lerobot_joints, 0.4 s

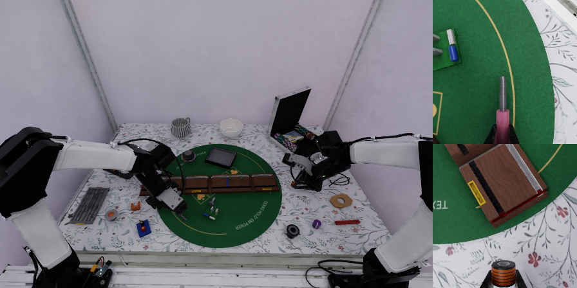R joints 8 93 53 -33 -26 -51, 313 -281 57, 20 46 -86, 89 -45 -3, 19. L joints -37 100 58 -41 28 94, 210 149 40, -18 -45 -88, -76 63 -17, 10. Camera -167 -1 655, 76 2 -65, 2 -100 0
{"right_j1.pos": 8.1, "right_j2.pos": 93.0, "right_j3.pos": 52.9, "right_j4.pos": -32.9, "right_j5.pos": -26.0, "right_j6.pos": -50.9, "right_grip.pos": 20, "left_j1.pos": -36.7, "left_j2.pos": 100.3, "left_j3.pos": 58.5, "left_j4.pos": -40.9, "left_j5.pos": 27.9, "left_j6.pos": 94.1, "left_grip.pos": 11}

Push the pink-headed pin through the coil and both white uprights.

{"right_j1.pos": 18.9, "right_j2.pos": 90.1, "right_j3.pos": 52.7, "right_j4.pos": -30.7, "right_j5.pos": -23.9, "right_j6.pos": -37.2, "right_grip.pos": 13, "left_j1.pos": -38.3, "left_j2.pos": 95.0, "left_j3.pos": 49.4, "left_j4.pos": -20.1, "left_j5.pos": 24.2, "left_j6.pos": 87.4, "left_grip.pos": 0}
